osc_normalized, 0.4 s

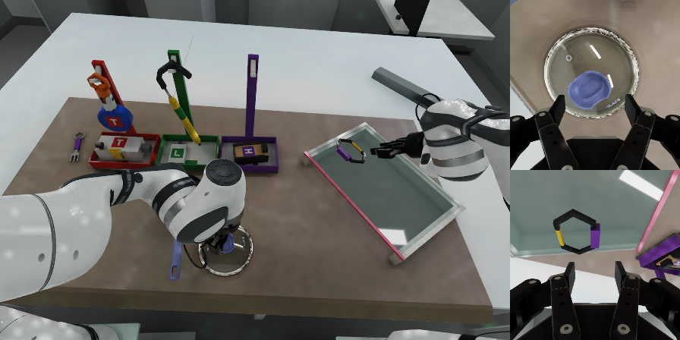R 579 -421 194, 49 41 -77, -57 82 8, 48. L 290 53 89, 0 2 -100, 90 -43 -1, 77. Camera 5 0 851, 57 -2 -82, 4 -100 5

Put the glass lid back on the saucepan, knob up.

[0.000, 0.000, 0.000, 0.000, 0.000, 0.000, -0.10, -0.003, -0.002, -0.087, -0.004, -0.003, -0.003, -0.74]
